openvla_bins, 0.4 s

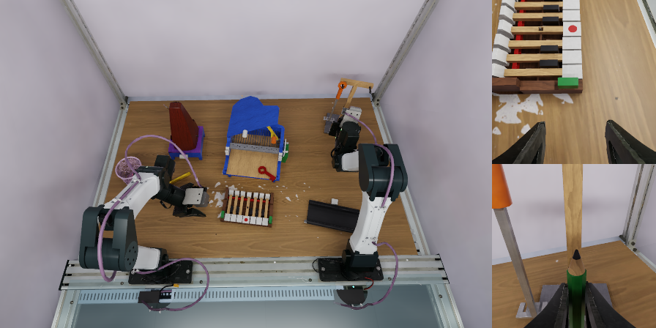R 387 -184 1083, 27 -75 61, 96 24 -13, 11. L -142 148 930, 70 43 56, -12 86 -50, 43. Camera 968, -1 -50 -87

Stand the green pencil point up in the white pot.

128 128 128 128 128 128 0 128 128 128 128 128 128 124
